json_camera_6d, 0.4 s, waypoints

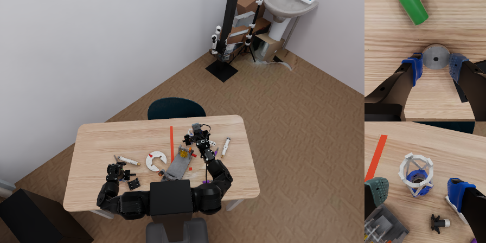R 71 78 1333, -18 -23 96, 96 -25 12, 73. L -354 349 1329, 1 51 86, 100 -5 1, 33. Camera 1334, -1 -51 -86
{"right": {"position": [0.071, 0.078, 1.333], "rotation": [-0.206, -0.942, -0.265, 0.961, -0.245, 0.125], "gripper": 0.073}, "left": {"position": [-0.354, 0.349, 1.329], "rotation": [-0.045, -0.860, 0.508, 0.999, -0.046, 0.011], "gripper": 0.033}}

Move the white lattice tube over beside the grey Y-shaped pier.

{"right": {"position": [0.071, 0.079, 1.333], "rotation": [-0.207, -0.942, -0.263, 0.961, -0.246, 0.125], "gripper": 0.074}, "left": {"position": [-0.349, 0.327, 1.308], "rotation": [0.032, -0.874, 0.485, 0.999, 0.025, -0.021], "gripper": 0.000}}
